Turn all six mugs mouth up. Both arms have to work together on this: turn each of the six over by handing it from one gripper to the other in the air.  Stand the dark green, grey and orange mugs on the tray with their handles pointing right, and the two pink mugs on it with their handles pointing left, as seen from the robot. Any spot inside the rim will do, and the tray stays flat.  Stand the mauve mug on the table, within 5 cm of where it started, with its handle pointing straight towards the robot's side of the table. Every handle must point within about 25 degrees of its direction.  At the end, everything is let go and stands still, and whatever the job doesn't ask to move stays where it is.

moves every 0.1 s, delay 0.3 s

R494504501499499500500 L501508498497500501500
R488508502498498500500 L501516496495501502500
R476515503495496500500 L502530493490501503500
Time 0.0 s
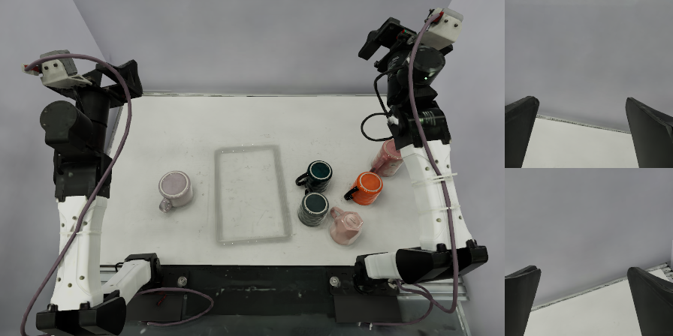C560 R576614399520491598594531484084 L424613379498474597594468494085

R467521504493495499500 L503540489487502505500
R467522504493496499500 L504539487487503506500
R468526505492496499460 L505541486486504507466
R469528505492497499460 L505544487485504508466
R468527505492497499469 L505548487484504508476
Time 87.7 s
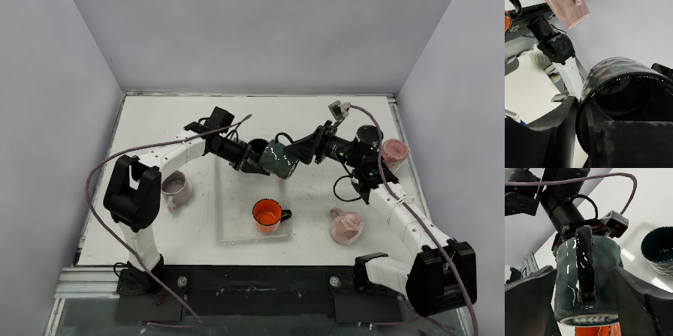C560 R522672368414506550544558569053 L510694360586547480546444569007

R518517484490499485488 L482509519510493516494
R514532480485499482491 L484515517513492521494
R513540481482500480500 L485518515514492524494
R515542482482501479500 L486515513515492525494
R516542483482502478500 L488510511517492525494
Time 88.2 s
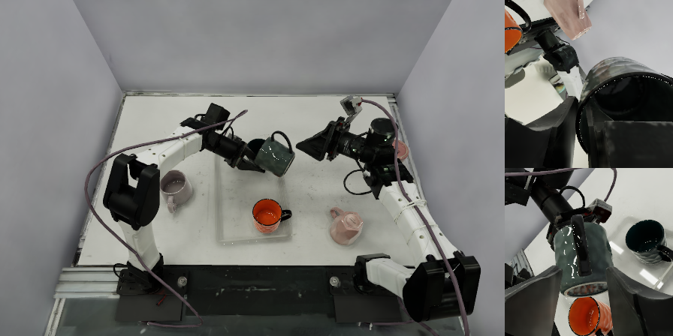C560 R530670367416515552551555566042 L506696363583554485548443567007

R516543484481501478500 L489506509518492525494
R517543484481501478500 L489502506519493526494
R516541482481500478500 L487498506520493525494
R517539479482499478500 L485496508521492525494
R518535478482499477500 L483495510521492526494
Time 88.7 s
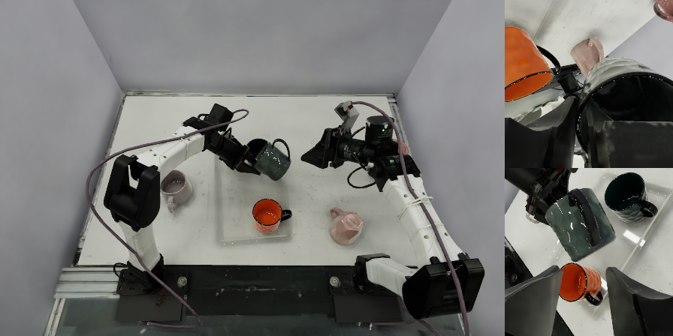C560 R535680364424541550565551556042 L503706367566575499559449563007

R520534478482499477500 L481495511521492526494
R521533477481499477500 L481494512521492527494
R523533476480499476500 L479492513521492527494
R524532476480498476500 L478489514521493527494
R525530475480498476500 L477487514521493527494
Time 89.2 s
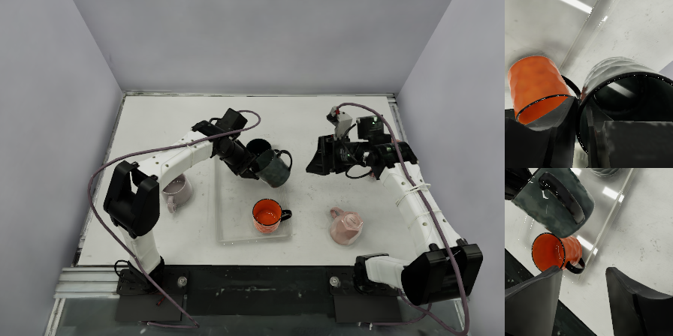C560 R541690360437566542577543548042 L501711366542590514571457556007

R526528475480498475500 L474488513520494528494
R527526474479498475500 L471490511519495529494
R528524473479497475500 L470494509517496530494
R530523473479497475500 L469498509516496531494
R531522471478497475500 L473505510514498530494
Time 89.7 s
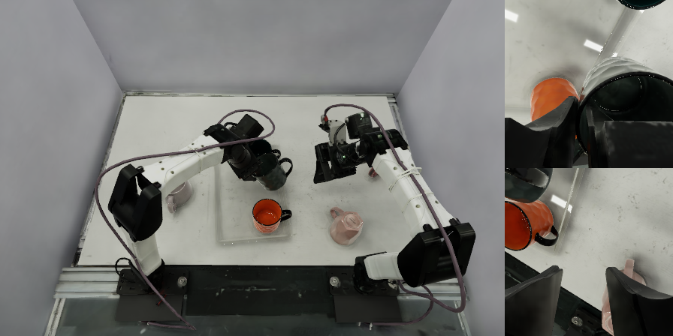C560 R548699356458586527586529541042 L499711366518594530581469549007

R529519472479497476500 L477509511512499528494
R523513475483498481500 L479505512511499522494
R521509477485498483500 L483503513510499518494
R518506479487498486500 L486499514510499515494
R516506481487498487500 L488499514509499514494
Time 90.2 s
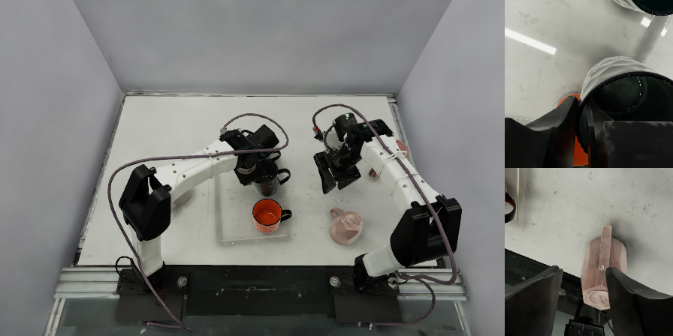C560 R556707351482598509591513538042 L496715364495592538589487544007

R515506481487498489500 L489500513509499513494
R513504482488498490500 L488499512508499513494
R512502483489498491500 L488498512509499512494
R511502483489498491500 L489497513509499511494
R510502483489498491500 L489497513509499511494
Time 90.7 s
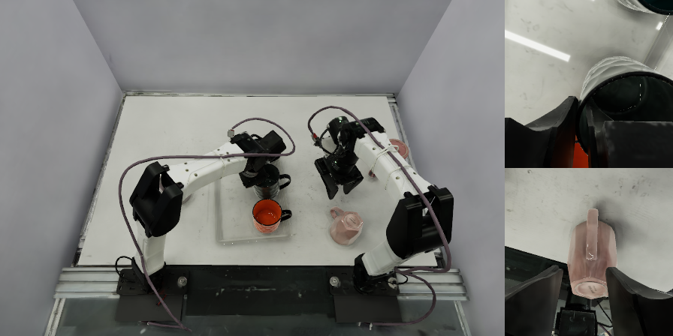C560 R560710349494600501592505539042 L497720364489592538591494540007

R509501483489499493500 L489495514509499510494
R508500484490499494500 L488493514509498509494
R506499485492499495500 L488490514510498508494
R506498485492499496500 L488489514510497508494
R505498485492499496500 L488489514510497508494
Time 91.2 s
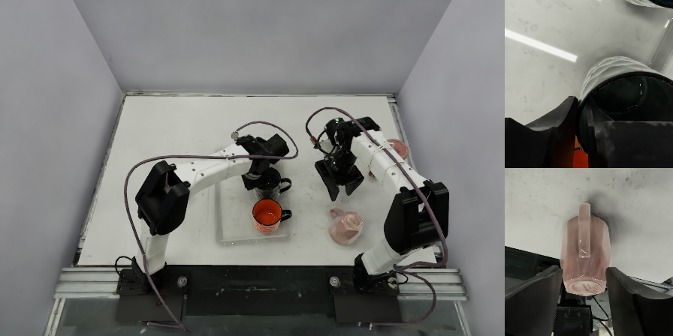C560 R562711349500600497592501539042 L497723364487592538592498538007

R505499485492499497500 L488489515510497508494
R504499487493499497500 L487490513509497508494
R503499489494500498500 L487493511508497508494
R502499493496500498500 L487496508506498507494
R501499496 L489498506505498506494
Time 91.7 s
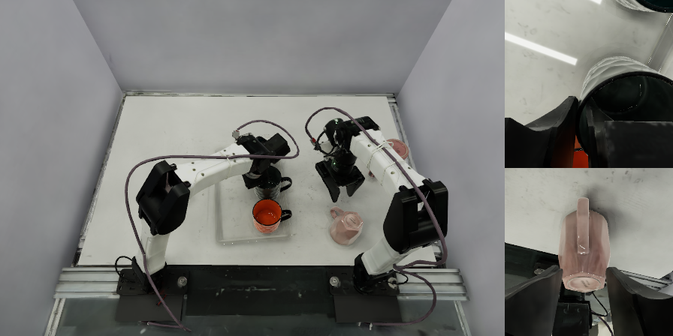C560 R563711347502600494592500540042 L498721365486591540593497538007

L493498504503498503494
L496499503502499502494
L498500501
hold
hold
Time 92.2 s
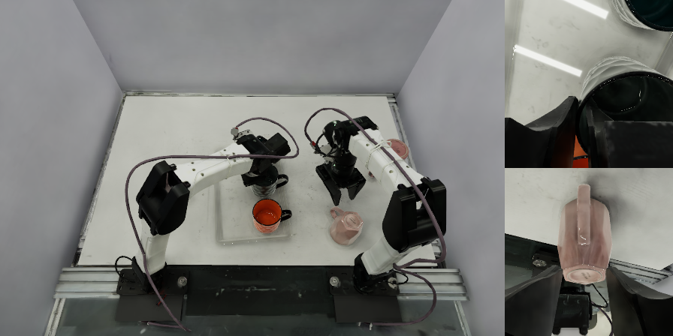C560 R564710345504599489592500540042 L495720367480587544592501539007

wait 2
R498511505503500501500 L500506499501499500494
R497521508504500502500 L499511498502498501494
R498536505503500501500 L499516498503497502494
R499547500 L498520498504497502494
R500539499 L498517499503497502494
R501533497500501500500 L498516500503497502494
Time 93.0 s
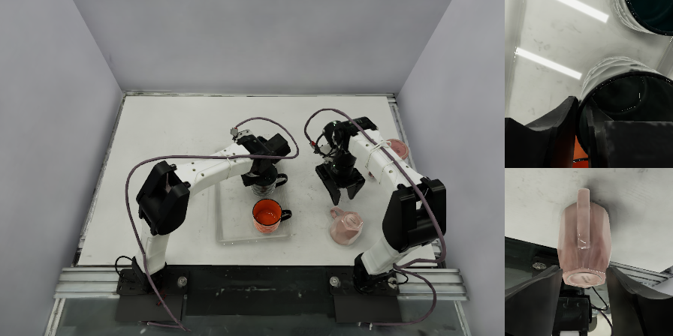C560 R563712345504599491592500540042 L494720368479586546592501540007

R502528494 L499514502503498501494
R504525490 L499512501503498501494
R504520489 L498511500
R503511495 L498509500
R502507498 L498508501
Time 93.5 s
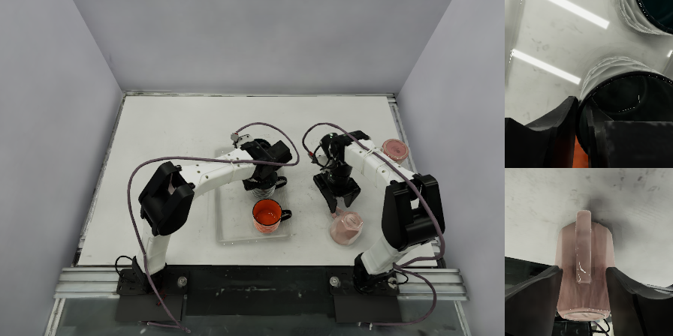C560 R564724343504599489592500540042 L494724367476585548590501543007

R502505498 L497509500
R502504497 L497509500
R502503496 L497508499
R502503496 L498505500
R503503495
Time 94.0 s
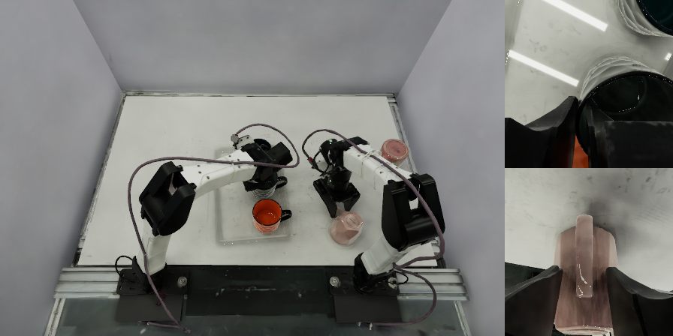C560 R564728342505599488592500540042 L494725367476584549590500544007

R502502497
R501500499501501501460 L500500500501500500524
R500500499500500500460 L499500499500500501523
R500501498499500500472 L499500499500500501521
R500501498498500500486 L498501496
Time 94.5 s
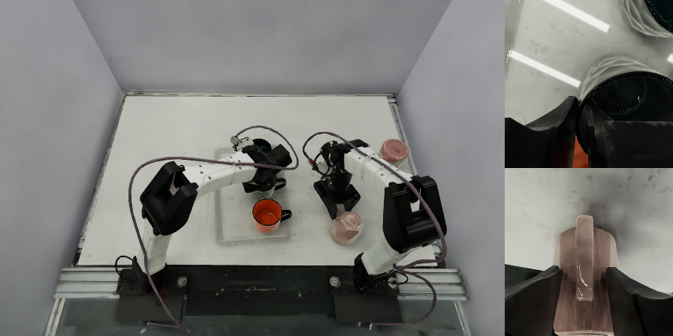C560 R564728341504599490592500540035 L494727367475584549590501544008

R500501498498500500486 L498501496
R500501498498500500486 L498501496
R500501498 L498501496
R501496498 L498493496
R501491498 L498485497
R499479499501499500490 L501471498497501499500
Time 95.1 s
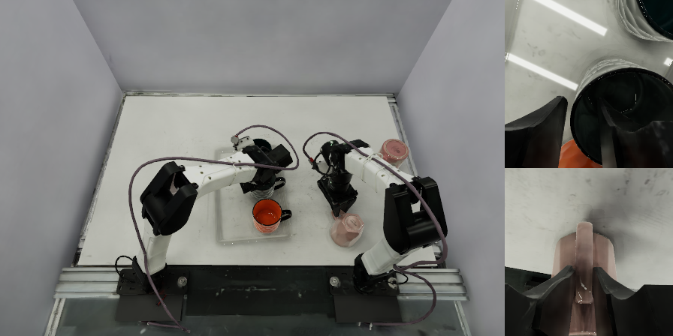C560 R564728342504600491592500540015 L494727368475583551590500544029

R497468500503498501490 L505457501497501496500
R492458503510495503490 L507458502494503492532
R487453506517493504490 L507465500490505489532
R483454505522491506490 L506475498486507487522
R481458505523490506490 L506477500484508485500
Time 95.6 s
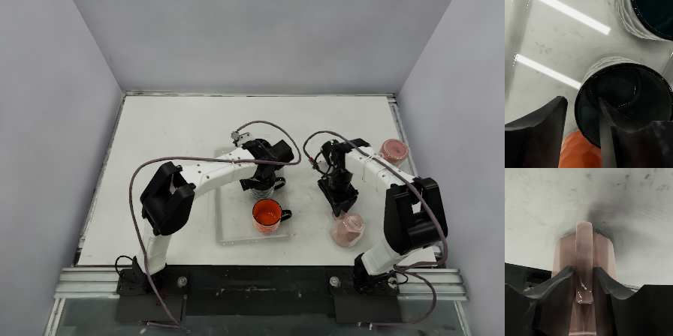C560 R564726342504600492592500540015 L495720368475583550590501544034

R481464508524490506490 L510476501484509482500
R481469511525491506490 L513477499484510481500
R481474513526491506490 L514479498484510480500
R480477516528491506490 L514480497484511480500
R479478518529492507490 L514482498485511480500
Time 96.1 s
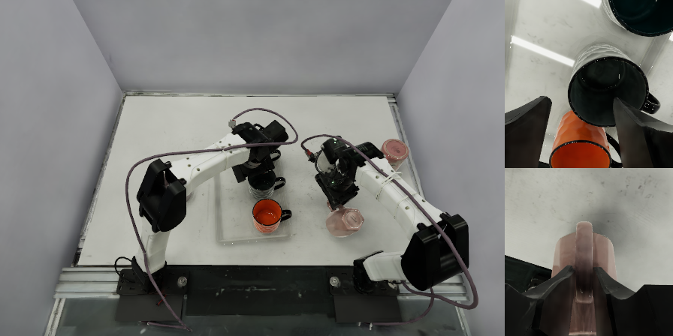C560 R558712342495598517587496550015 L496714370487591538591496540061

R477476521531492508490 L514483498485511480500
R476474524532492509490 L514486498484511480500
R475472526533492510490 L515487498484511480500
R474469527534492510490 L514489498484511480500
R473466528535492511490 L514489497484511479500
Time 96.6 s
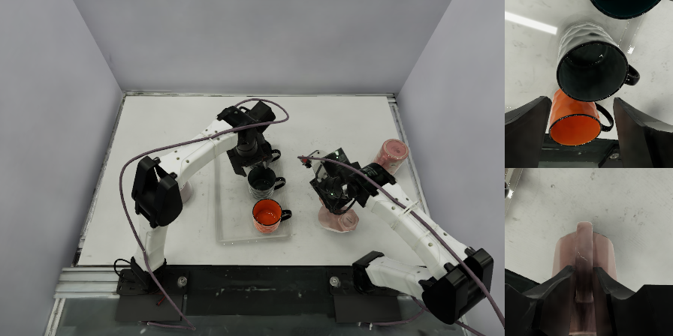C560 R552707341485590540580487558015 L499707371508597524592483535061

R471462528536491511490 L514487496484512478500
R470459528537491512490 L514485497485512477500
R469455527538491513490 L514484497485511476500
R469452526538492514490 L514484496485511476500
R469448525539493515490 L513483496485511475500
